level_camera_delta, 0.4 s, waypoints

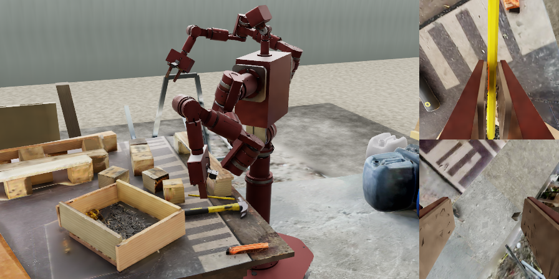R -210 507 2377, -48 85 -21, -81 -34 48, 46. L -19 644 1258, 13 99 -1, -13 1 -99, 5. Base. Camera 830, 0 34 94, 100 0 0

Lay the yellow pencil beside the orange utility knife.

R500500500500500500499 L587505516498466496495 B500500502
